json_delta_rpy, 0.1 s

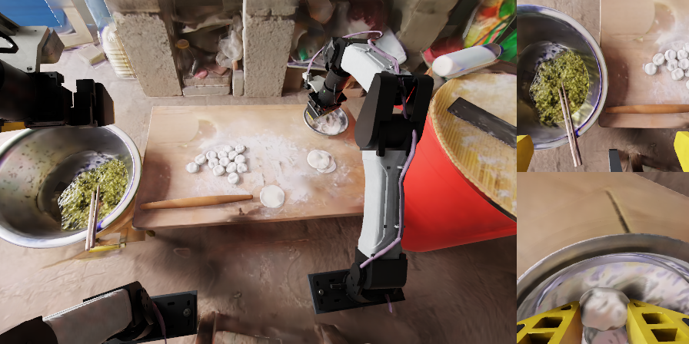R 512 -273 36, 11 0 -99, 35 -94 4, 26. L 273 272 314, 44 -1 -90, 1 -100 1, 94. Camera -10 39 601, 49 -13 -86, -13 -99 7

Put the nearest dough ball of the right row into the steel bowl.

{"right": {"position": {"x": 0.4, "y": 0.1, "z": 0.5}, "rotation": {"roll": -0.4, "pitch": -0.2, "yaw": 0.0}, "grip": 0.34}}
